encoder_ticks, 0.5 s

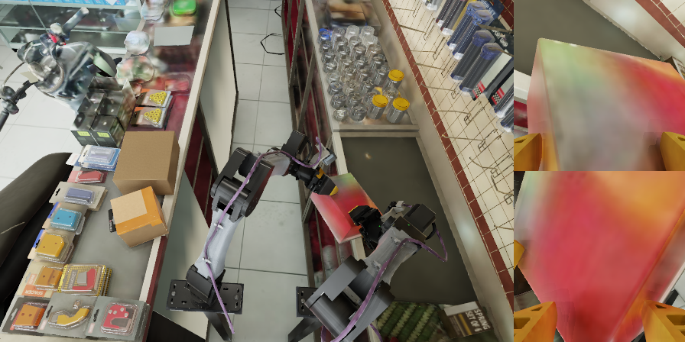R joints -46 60 33 -46 -38 9, 210 -249 95, 61 26 -75, -53 -56 -63, 51. L joints -30 124 80 -9 59 9, 346 -182 74, -16 -89 -42, -80 -13 59, 73. Camera -178 43 926, 55 1 -83, 5 -100 2
1527,2729,2429,1528,1613,2154,51,1709,3464,2957,1945,2717,2152,73

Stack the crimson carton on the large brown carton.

1612,2690,2486,1534,1491,2110,50,1741,3306,2828,2013,2801,2093,72
